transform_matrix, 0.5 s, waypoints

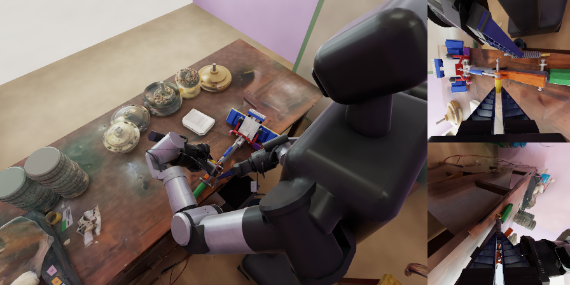R 279 100 47, 43 76 -49, -3 55 84, 12. L 358 78 70, -23 -57 -79, -10 82 -56, 14. Camera 49 386 910, 37 -39 -85, -72 -69 0
right matrix: -0.903 -0.030 0.428 0.279 0.343 0.549 0.762 0.100 -0.258 0.835 -0.486 0.047; gripper: 0.012
left matrix: -0.968 -0.098 -0.230 0.358 0.053 0.820 -0.570 0.078 0.244 -0.564 -0.789 0.070; gripper: 0.014

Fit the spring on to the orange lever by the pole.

right matrix: -0.917 -0.043 0.397 0.288 0.315 0.533 0.785 0.099 -0.245 0.845 -0.475 0.046; gripper: 0.000
left matrix: -0.968 -0.097 -0.230 0.358 0.053 0.820 -0.571 0.077 0.244 -0.565 -0.788 0.071; gripper: 0.000
